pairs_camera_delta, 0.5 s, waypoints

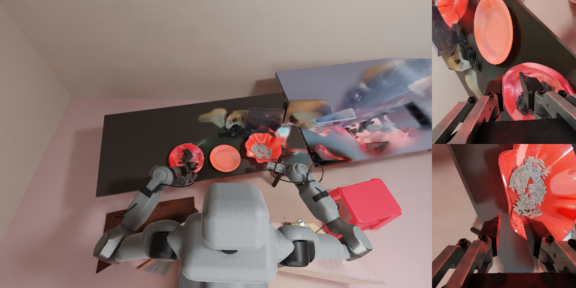R 332 114 1397, -17 -11 98, 19 -98 -8, 32. L -111 123 1307, 43 -12 90, -42 85 31, 21. Camera 1328, 0 -52 -85

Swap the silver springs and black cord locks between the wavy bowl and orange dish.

R: position x=-5 y=-2 z=+31 rotation rx=-0.1 ry=+0.0 rz=+0.1 grip=-1 | L: position x=+0 y=+0 z=+0 grip=+1
